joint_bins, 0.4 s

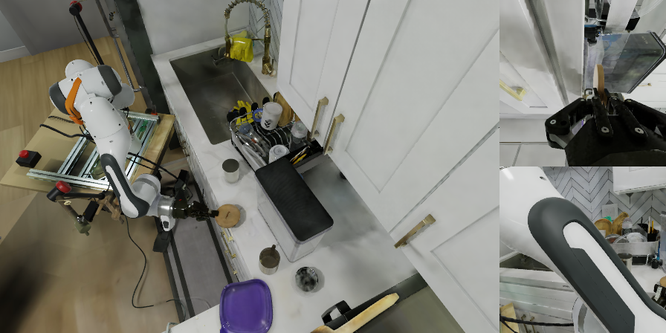R joints -60 29 12 -126 126 108 -73, 573 -370 31, 100 2 1, -1 1 100, 11. Camera 796 -838 1092, -10 55 -83, 98 18 -1

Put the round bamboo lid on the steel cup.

130 92 127 104 105 120 148 1
